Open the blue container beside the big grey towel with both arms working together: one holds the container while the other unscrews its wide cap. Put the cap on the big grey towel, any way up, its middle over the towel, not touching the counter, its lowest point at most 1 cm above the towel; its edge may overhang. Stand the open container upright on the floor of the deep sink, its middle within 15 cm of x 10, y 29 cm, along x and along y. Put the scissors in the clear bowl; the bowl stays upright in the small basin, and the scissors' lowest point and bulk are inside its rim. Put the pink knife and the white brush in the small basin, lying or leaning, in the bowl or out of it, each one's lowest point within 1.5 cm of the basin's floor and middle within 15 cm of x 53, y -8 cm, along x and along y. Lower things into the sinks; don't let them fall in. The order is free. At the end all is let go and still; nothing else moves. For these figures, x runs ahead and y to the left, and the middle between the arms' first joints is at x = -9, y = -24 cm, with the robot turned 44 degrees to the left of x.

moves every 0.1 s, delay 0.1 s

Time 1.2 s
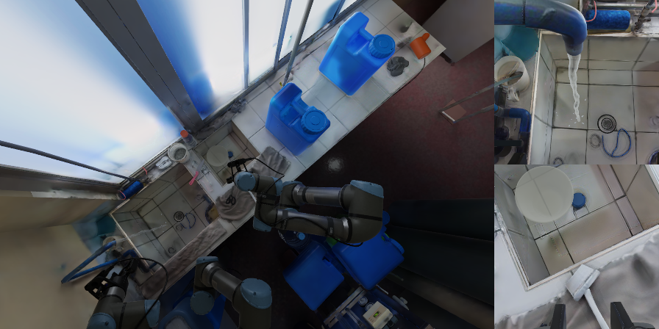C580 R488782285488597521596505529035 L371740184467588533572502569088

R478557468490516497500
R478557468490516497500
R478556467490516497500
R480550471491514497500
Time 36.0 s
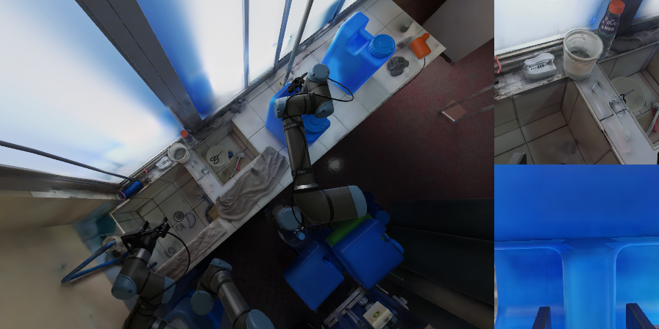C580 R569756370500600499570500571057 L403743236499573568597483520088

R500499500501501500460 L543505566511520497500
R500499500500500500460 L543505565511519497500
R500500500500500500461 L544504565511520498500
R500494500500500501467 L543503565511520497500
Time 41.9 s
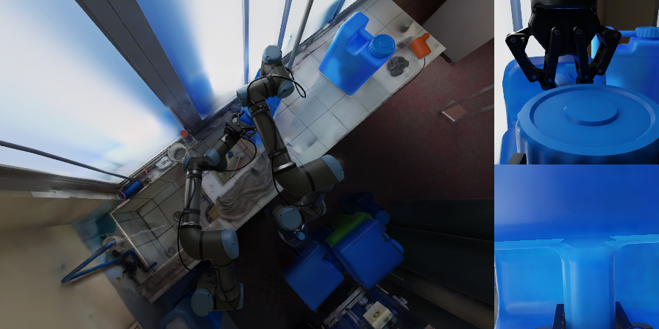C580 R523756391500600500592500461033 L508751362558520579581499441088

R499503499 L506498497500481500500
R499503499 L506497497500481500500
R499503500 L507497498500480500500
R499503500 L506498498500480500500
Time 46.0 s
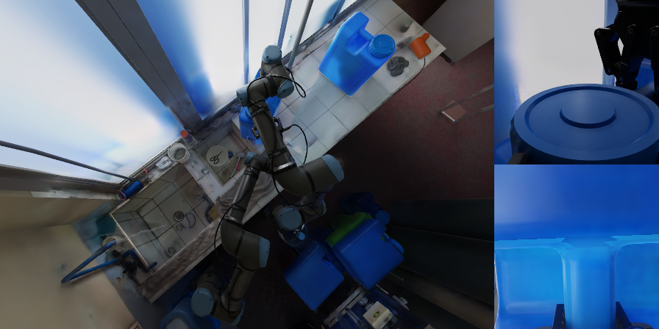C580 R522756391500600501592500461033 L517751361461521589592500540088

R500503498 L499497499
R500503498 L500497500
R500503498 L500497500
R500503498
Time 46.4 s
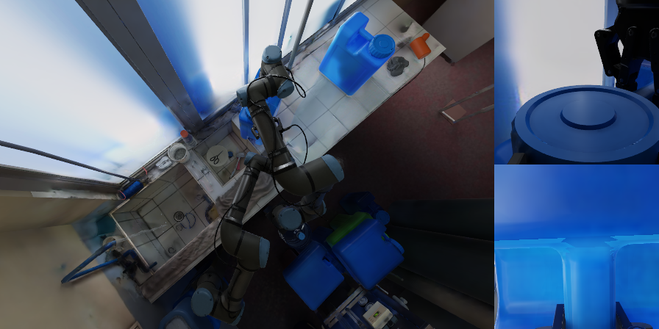C580 R522756391500600501592500461033 L517750361461521590592500540088

R500503498
R500503498
R500503498
R500503498
R500503498 L502500494
R500503499 L504500488
R500503499 L503500477501507500460
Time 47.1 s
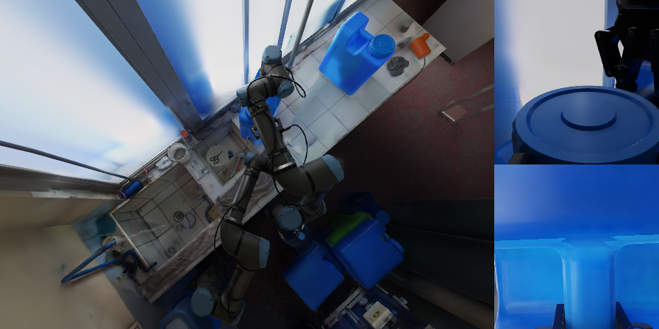C580 R522756391500600501592500461033 L518750360461521590592500540088

R500503498 L502500470501514500460
R500503499 L491500475501525500460
R500503499 L483499486500530500469
R500503499 L476499494500534500486
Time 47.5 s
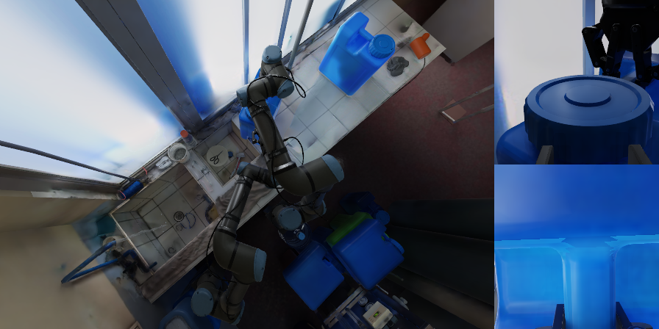C580 R522756391500600501592500461033 L517751352480520596598500520051

R500503499 L477499494500535500493
R500503499 L478499494500533500500
R500503499 L479499494500530500500
R500503499 L485499495500521500500
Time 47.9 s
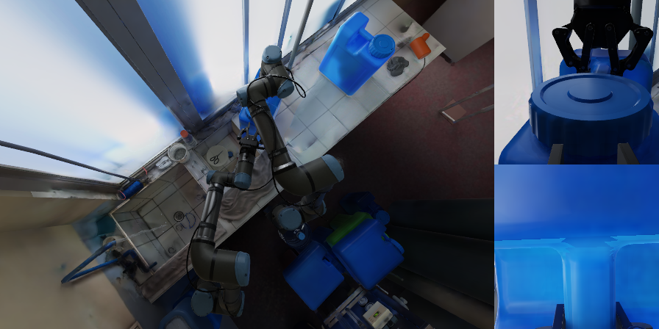C580 R522756391500600501592500461033 L509750349522521595598500478041

R500503499 L489500497501514500500
R500503499 L496500499500506500500
R500503499 L498501500
R500503499 L500502500
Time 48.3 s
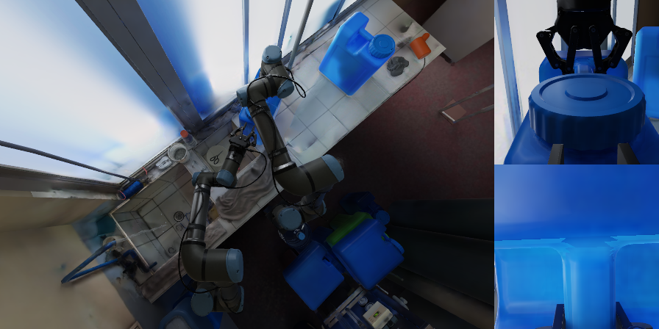C580 R522756391500600501592500461033 L505750348537520590592500462041

R500503499
R500503499
R500503499
R500503499
R500503499
R500503499 L501500501499499496500
R500503499 L501500501498498492500
R500503499 L501501502493497482500
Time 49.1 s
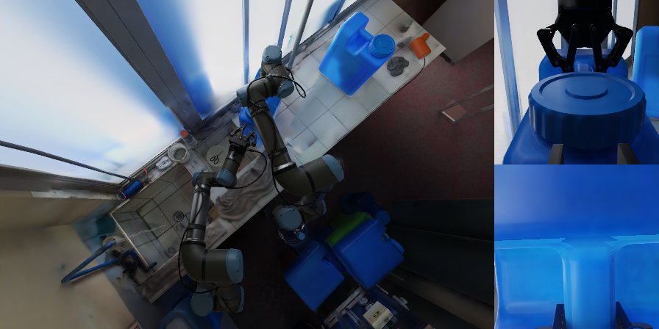C580 R522756391500600501592500461033 L505750348537520591593497462041

R500503499 L501502502490496474500
R500503499 L502502503485494462500
R500503499 L501502504483492456500
R500503499 L501501504481492451500
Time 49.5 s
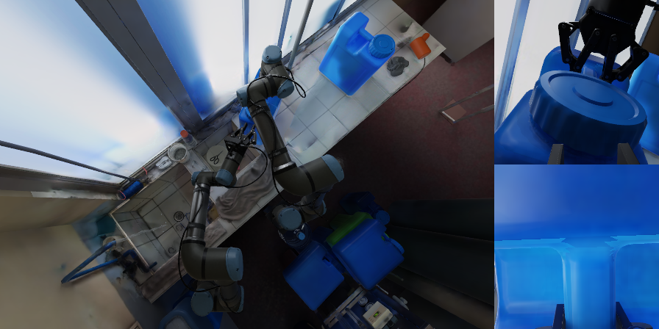C580 R522756391500600501592500461033 L506750349539518590587460471041

R500503499 L501501504481492450500
R500503499 L501501504481492449500
R500503499 L501502505481492450500
R500503499 L502502506483492455500
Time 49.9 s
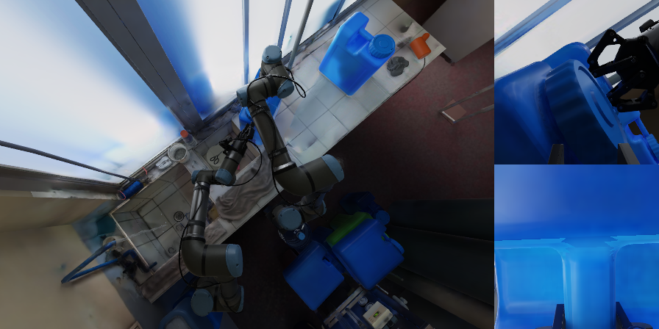C580 R522756391500600501592500461033 L506749350539514591546411493041

R500503499 L503502508484493459500
R500503499 L505503510491496476500
R500503499 L505503512496499490500
R500503499 L505503510
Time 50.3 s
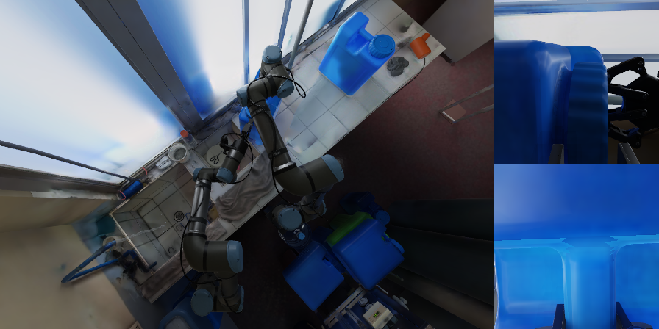C580 R522756391500600501592500461033 L507749353538511592504401510041

R500503499 L504503508
R500503499 L503503504
R500503499 L502502502
R500503499 L501502501
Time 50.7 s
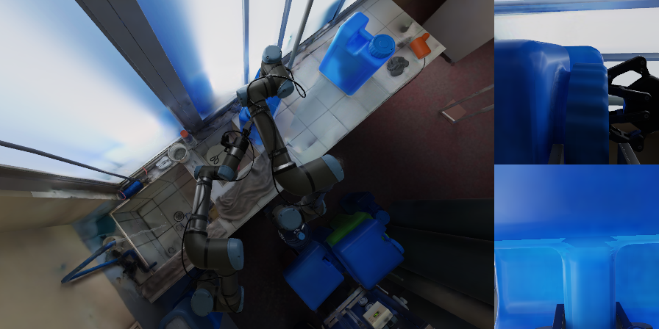C580 R522756391500600501592500461033 L508749355538511592504401510041

R500503499 L501502501
R500503499 L501502501500500500460
R500503499 L501502501500500500460
R500503499 L500502500500500500460
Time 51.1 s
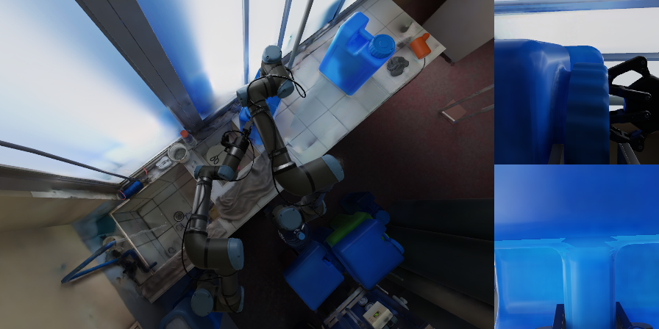C580 R522756391500600501592500461033 L508750355538511592504401510035

R500503499 L500501500500500500471
R500503499 L500499500499500500471
R500503499 L500497499500500500471
R500503499 L500495499
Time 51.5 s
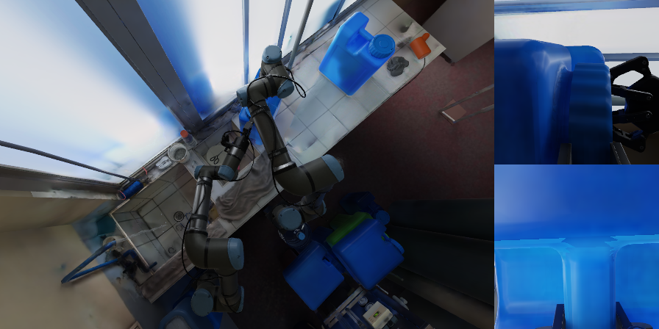C580 R522756391500600501592500461033 L508750355538512592504401511030

R500503499 L500493499
R500503499 L500494499
R500503499 L500495499
R500503499 L500496499
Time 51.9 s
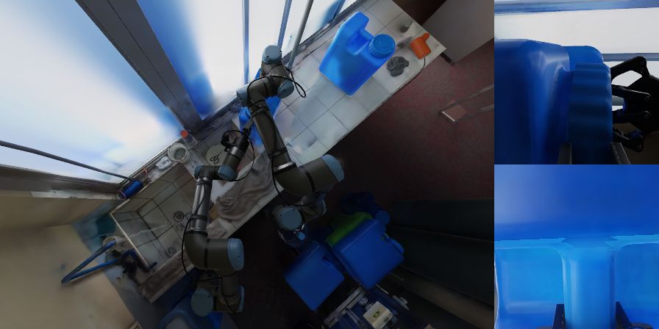C580 R522756391500600501592500461033 L508749355538511592504401511030

R500503499 L500497499
R500503499 L500497499
R500503499 L500497499
R500503499
R500503499
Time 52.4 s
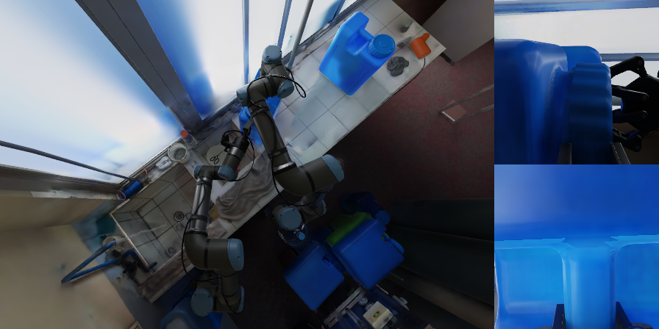C580 R522756391500600500592500461033 L508748355538511592504401510030

R500503499
R500503499
R500503499 L500495501
R500503499 L500491501
R500503499 L500484501
R500503499 L500481500
R499503499 L501474491
R499503499 L502472483499500500490
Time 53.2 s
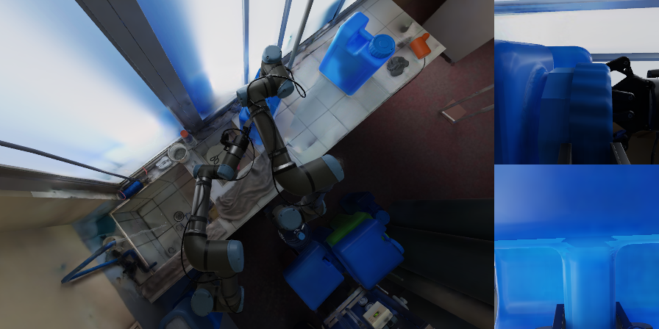C580 R522756391500600501592500461033 L508743355538511592504401510030

R500503499 L505480460497500501490
R500503499 L508492444496500501490
R500503499 L510500431495500502490
R500503499 L510499432496499502490
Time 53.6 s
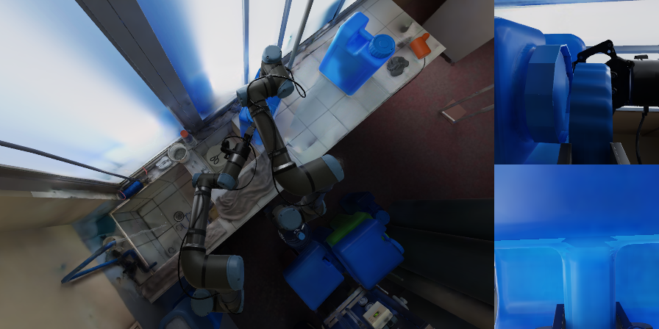C580 R522756391500600501592500461033 L510737340538515591505401514030

R500503499 L509503432496499502490
R500503499 L509508433496499502490
R500503499 L509522437495500502490
R500503499 L508532441495500502490
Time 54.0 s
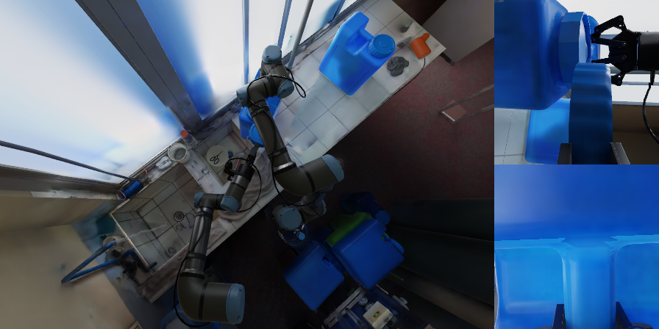C580 R522756391500600500592500461033 L514739316537521591507402520030

R500503499 L506549453495500502490
R500503499 L505556462496500502490
R500503499 L504565471496500502490
R500503499 L504568474496500502490
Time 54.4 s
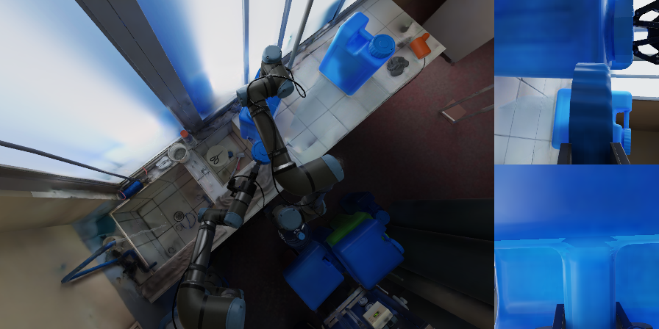C580 R522756391500600500592500461033 L517756299536527589510404525030

R500503499 L503569476495499502490
R500503499 L504569476495499502490
R500503499 L503570475495500502490
R500503499 L503570475496500502490
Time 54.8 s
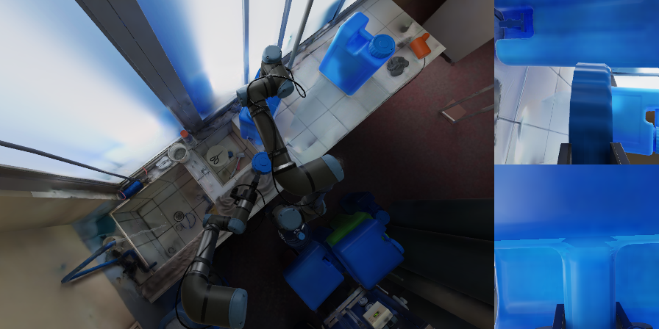C580 R522756391500600500592500461033 L518780290535533588512405531030

R500503499 L503569476496500502490
R500503499 L504568477496499502490
R500503499 L503563482496500501490
R500503499 L502558486497500501490
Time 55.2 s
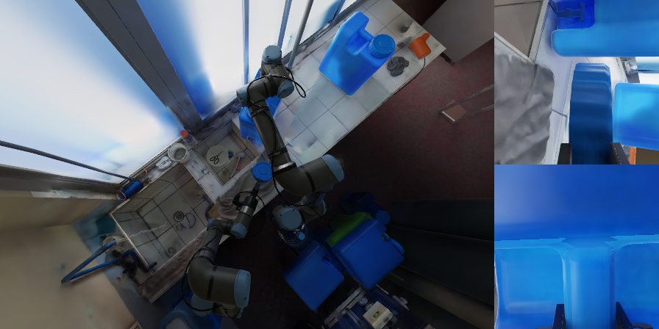C580 R522756391500600500592500461033 L520804282534538586514407535030

R500503499 L500550493
R500503499 L500545496
R500503499 L500535499
R500503499 L500528499
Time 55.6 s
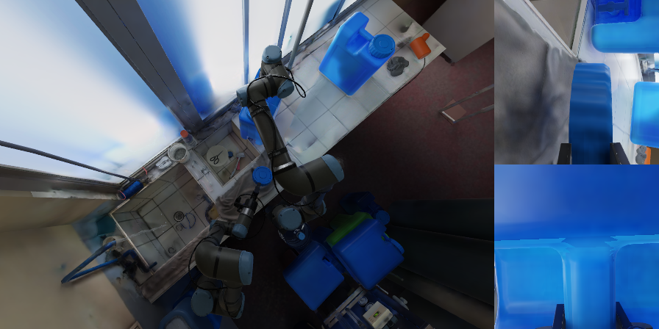C580 R522756391500600500592500461033 L520822279534539585514408537030

R500503499 L500519500
R500503499 L500515500
R500503499 L500508500
R500503499 L500505500
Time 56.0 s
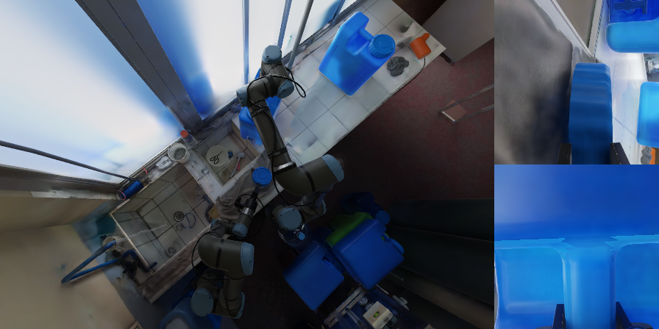C580 R522756391500600500592500461033 L520828279534539585514408537030

R500503499 L500502500500500500528
R500503499 L500502500500500500528
R500503499 L500501499500500500528
R500503499 L500501500499500500521
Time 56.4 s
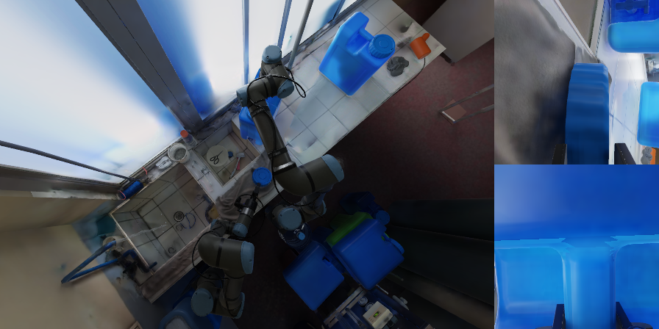C580 R522756391500600500592500461033 L520829279534539586514408537043

R500503499 L500501500499500500508
R500503499
R500503499
R500503499
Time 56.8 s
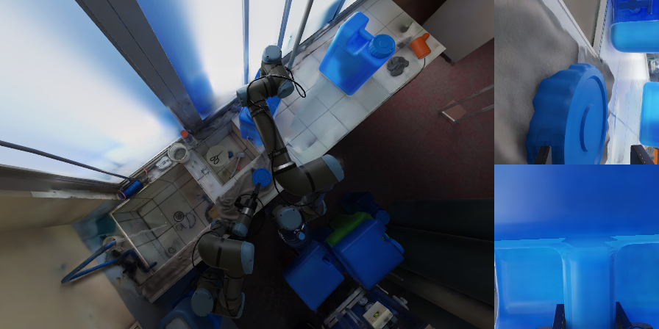C580 R522756391500600500592500461033 L520829279534540585514408537058

R500503499
R500503499
R500503499
R500503499
R500503499 L497499495
R500503499 L495498490
R500503499 L491488479499500501500
R500503499 L489480473497500502500
R500503499 L487463469494500503500
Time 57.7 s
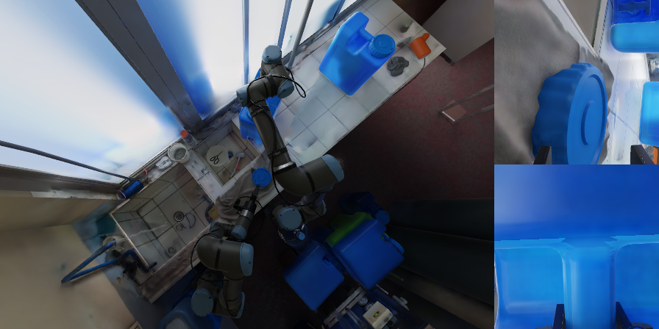C580 R522756391500600500592500461033 L518827274534541585515409538058

R500503499 L487453470491500504500
R500503499 L489450474491500504500
R500503499 L490456477492500504500
R500503499 L493471485494500502500
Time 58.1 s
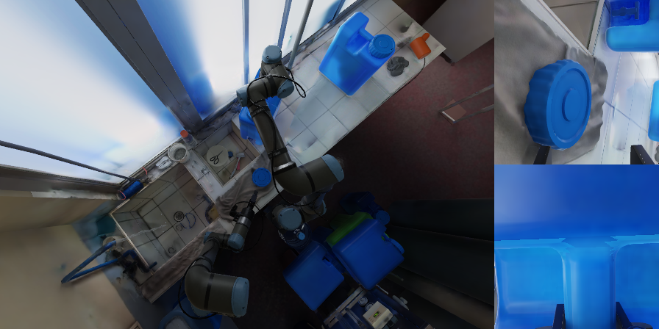C580 R522756391500600500592500461033 L514811264532551580519414547058

R500503499 L495480489496500502500
R500503499 L498493495
R500503499 L499497497
R500503499
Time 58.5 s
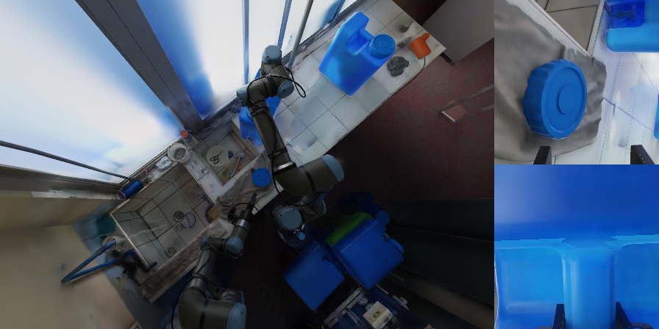C580 R522756391500600500592500461033 L512804260531555578520417551058

R500503499
R500503499
R500503499
R500503499
R500503499
R500497499 L495498497
R500491499 L490496495499500501500
R499476498 L475490487497500504500
R497463498 L464485481496500506500
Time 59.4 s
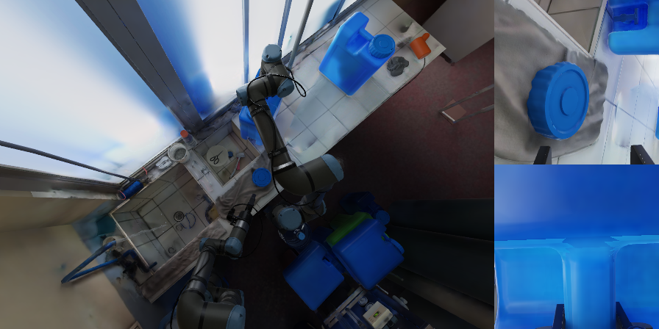C580 R523754390500600499592499461033 L510804259530556577521417552058

R486459483500497500490 L447478471494500509500
R476464470500495500490 L439475466493500510500
R464479451500492500490 L432472462492501511500
R459489443501492501490 L432471462493501511500
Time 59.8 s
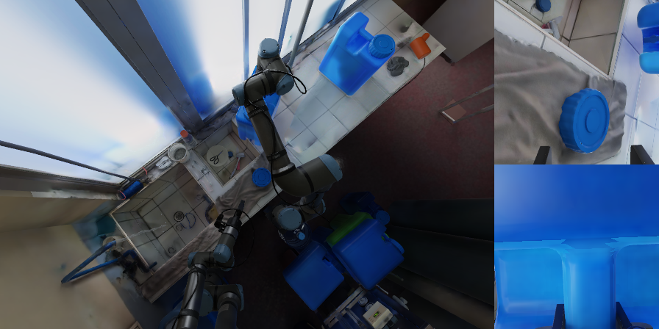C580 R517741383501600499594499465033 L491797248523566572530425559058

R454499436500491500490 L431471462493501511500
R453498437501491500490 L431471462493500511500
R454498438500491500490 L431471462492500511500
R455498438501491501490 L431470462492500511500
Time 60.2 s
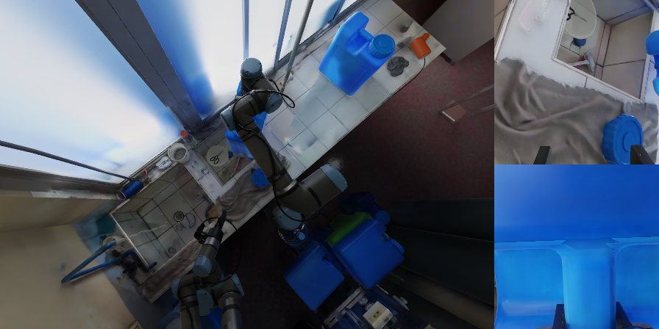C580 R501740361501600500597499476033 L467787233514575565540436565058

R454498439500491501490 L431471462492501512500
R452499439500490500490 L430471462493501512500
R451499440500490500490 L431471462493501512500
R451499440500490500490 L431470461493500511500
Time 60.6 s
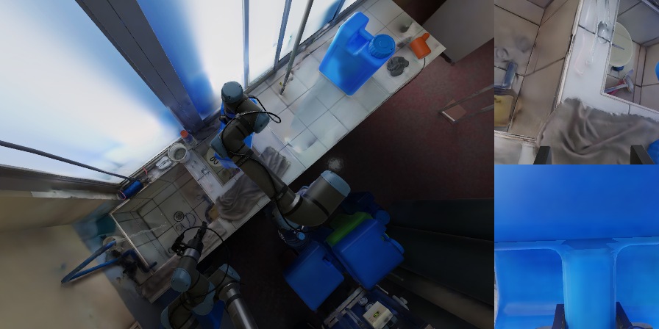C580 R484740338501600500599499488033 L442777219503583556549450571058

R450499441501489501490 L431471462492500511500
R449499443500489500490 L430471461492500511500
R447499443500488500490 L430471461492501511500
R447498445500488500490 L430471461492501511500
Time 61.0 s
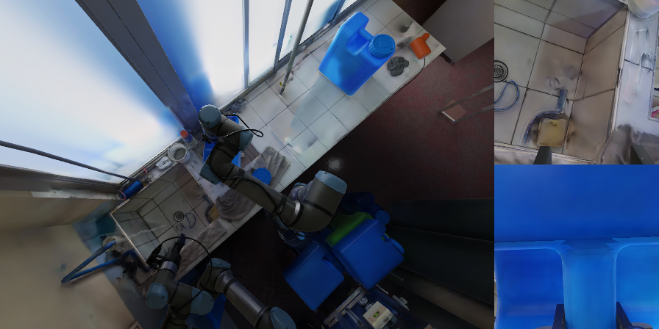C580 R466740316500600500600500502033 L417766205492588548556464575058

R444499445500487501490 L430472461492501512500
R444499447500488501490 L430472461492500512500
R443499447500487500490 L431472461492500511500
R442499447500487500490 L432472462492500511500
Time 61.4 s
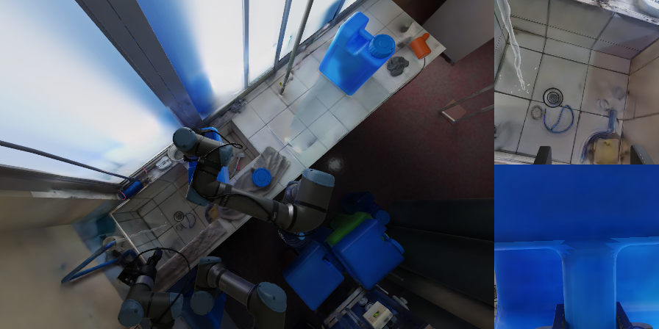C580 R447740296500600500599500517033 L392756190479590539561481577058

R442500448500487500490 L441476467493500509500
R442500448500487500490 L450480472494500508500
R443500448500487500490 L466486482496500505500
R443499447500486500490 L477490487498500504500
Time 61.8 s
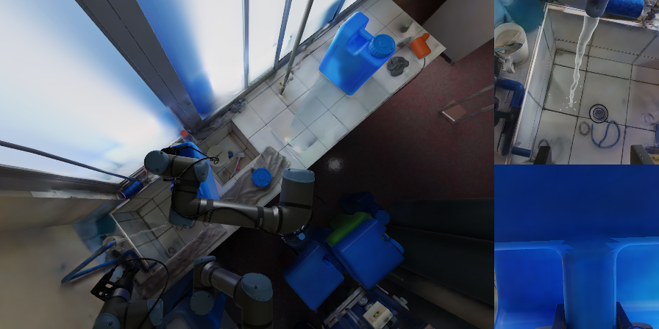C580 R426740277500600500594500533033 L372748178469590531562494578058

R443500448500487500490 L490495494
R442499447500486500490 L496498497
R442500448500487500490
R443500447500487500490
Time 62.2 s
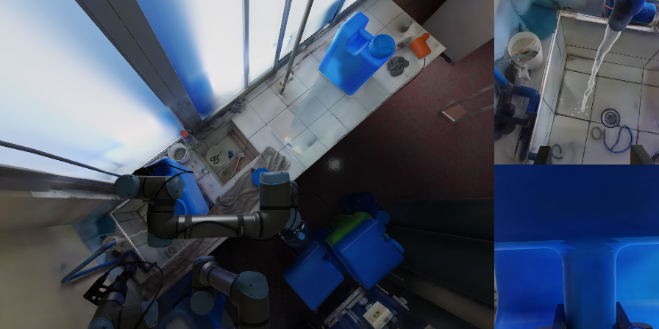C580 R406740257500600500587500549033 L368746176467590530562497578058

R443501448500487500490
R443502447500486500490
R452520457500488500490
R461540464500491500490
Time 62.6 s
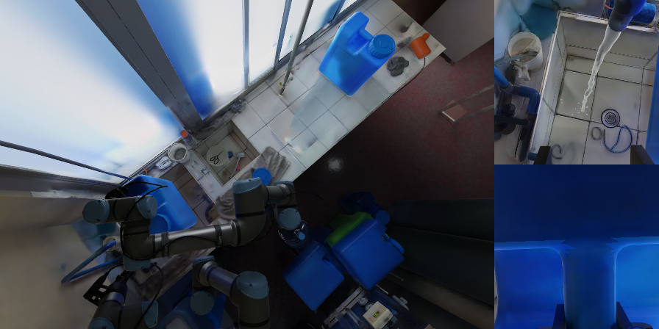C580 R386741238500600500578500563033 L368746176467590530562497578058

R480560482500496500490
R490565491
R501570500
R500566500
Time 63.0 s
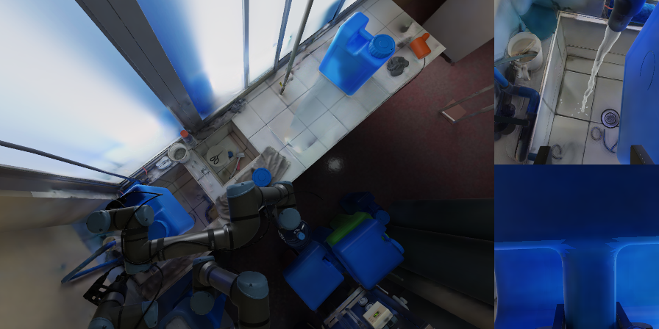C580 R378762231501600500574499567033 L368746176467590530562497578058

R500567500
R500567500
R500566500
R500568500
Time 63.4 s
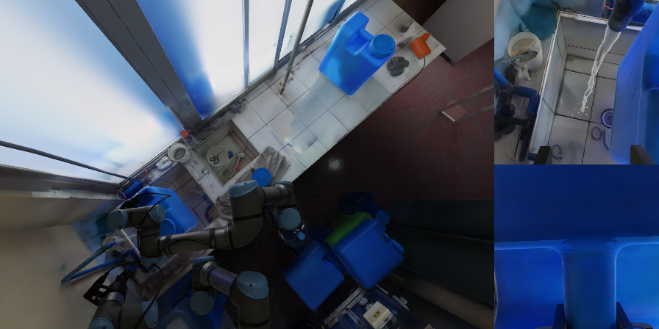C580 R379786231500600500574500567033 L368746176467590530562497578058

R500570500
R500570500
R500567500
R499564500
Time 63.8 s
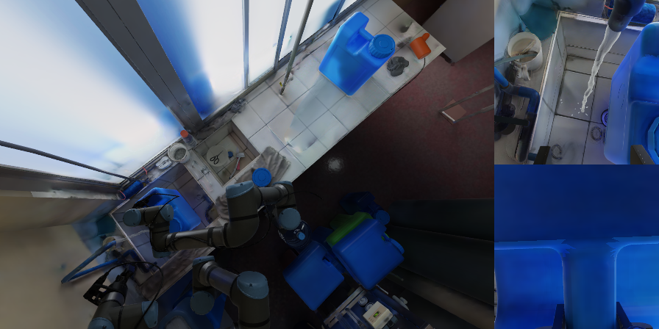C580 R379811231500600500574500567033 L368746176467590530562497578058

R499549500
R499536500
R500520500
R500515501
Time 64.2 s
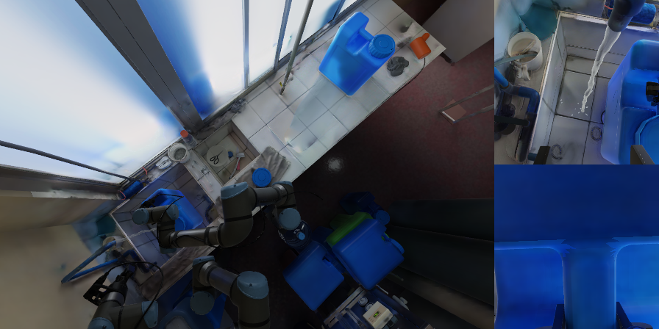C580 R378828231500600500574500567033 L368746176467590530562497578058

R502509500
R502507500
R503506499
R503505499
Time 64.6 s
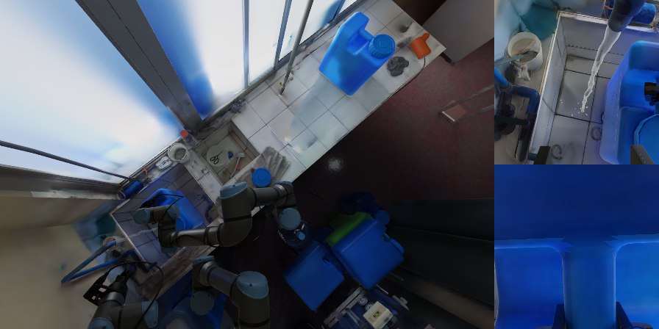C580 R378829231499600500574501567033 L368746176467590530562497578058

R503505499
R503505499
R503505499
R503505499
R503505499500500499533
R503505499500499499533
R503505499500500498533
R501503500500500499524
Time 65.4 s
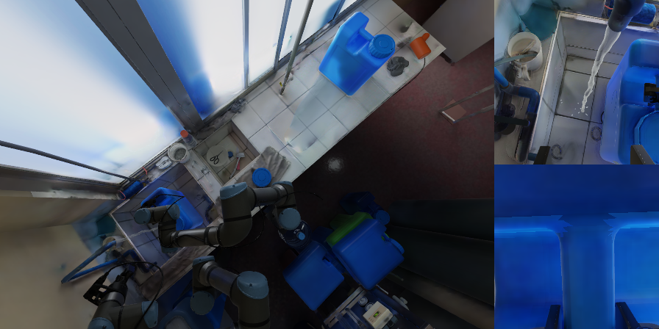C580 R378830231500600500574500567048 L368746176467590530562497578058

R500502500500500499512
hold
hold
hold
